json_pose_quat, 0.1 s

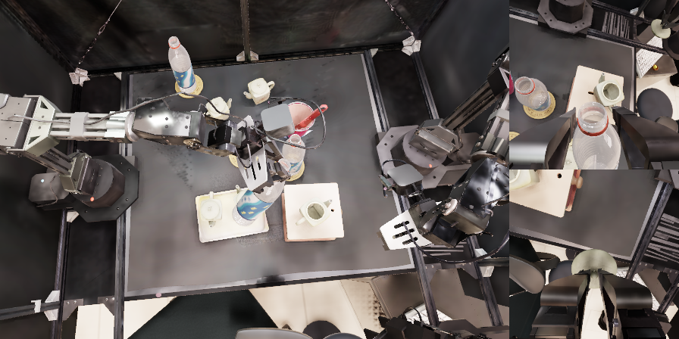R -238 -270 274, 0 -1 -100, 25 -97 1, 7. L -84 -41 329, -12 -66 -74, -96 -10 25, 35. Camera -273 28 933, 30 -2 -95, -10 -100 -1
{"right": {"position": [-0.238, -0.270, 0.274], "rotation": [0.004, 0.992, 0.128, -0.002], "gripper": 0.007}, "left": {"position": [-0.084, -0.041, 0.329], "rotation": [0.316, 0.723, -0.590, 0.172], "gripper": 0.035}}

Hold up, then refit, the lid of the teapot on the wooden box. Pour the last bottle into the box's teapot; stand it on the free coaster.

{"right": {"rotation": [0.004, 0.992, 0.129, -0.002], "gripper": 0.000}, "left": {"position": [-0.133, -0.093, 0.345], "rotation": [0.411, 0.669, -0.607, 0.121], "gripper": 0.000}}
